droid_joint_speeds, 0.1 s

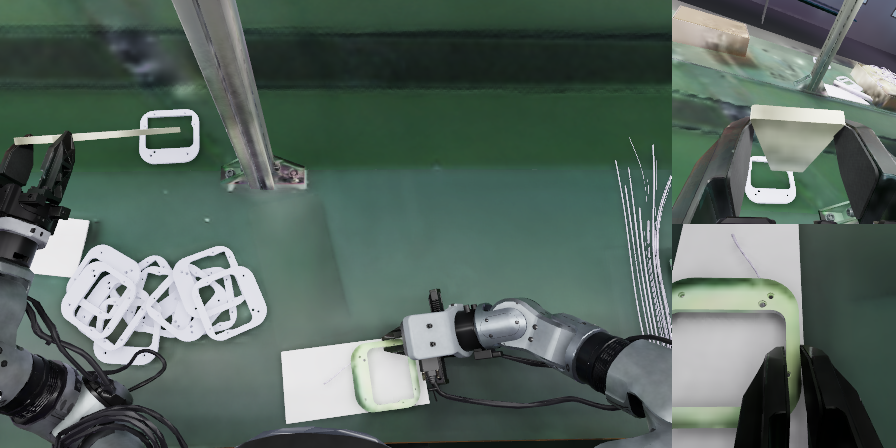R joints -80 -75 112 -10 44 -24 33, 173 -83 19, -14 76 -64, 99 15 -3, 7. L joints -39 40 50 -18 -49 76 -9, 357 302 217, 99 -10 -11, -6 -95 31, 44. Camera 151 13 700, 26 -3 -97, 3 -100 3

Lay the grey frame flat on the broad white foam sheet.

[0.05, 0.06, 0.00, 0.07, -0.02, -0.03, -0.03, 1.00, 0.00, 0.00, 0.00, 0.00, 0.00, 0.00, 0.00, 1.00]
